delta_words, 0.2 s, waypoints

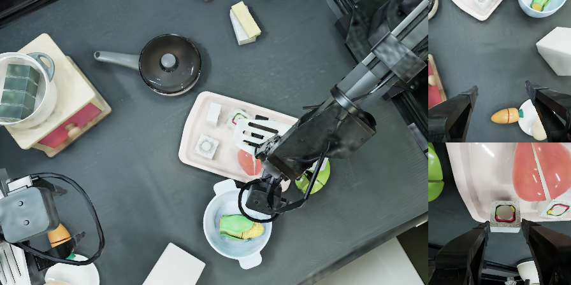R 117 669 138, 11 94 32, -95 0 31, 36. L -207 544 -8, 49 84 22, 40 0 -92, 59. Camera 723, 0 98 17, 100 0 0

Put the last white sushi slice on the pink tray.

R right 2 down 6 tipaway 1 tipright 1 close 36 L left 1 down 1 tipaway 0
